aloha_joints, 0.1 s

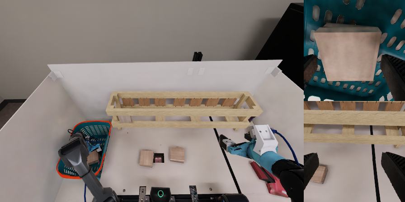R joints -1 40 -68 1 70 0, 203 -276 495, 79 4 -61, 4 -100 -1, 95. L joints 37 134 -81 2 50 16, 291 519 44, -13 -5 -99, 35 -94 0, 94. Camera -49 71 1009, 67 1 -74, -1 -100 -2
[0.638, 2.334, -1.422, 0.029, 0.866, 0.277, 0.99, -0.010, 0.691, -1.180, 0.020, 1.216, 0.003, 1.00]

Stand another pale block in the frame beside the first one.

[0.638, 2.344, -1.433, 0.028, 0.865, 0.268, 0.57, -0.010, 0.691, -1.180, 0.020, 1.216, 0.003, 1.00]
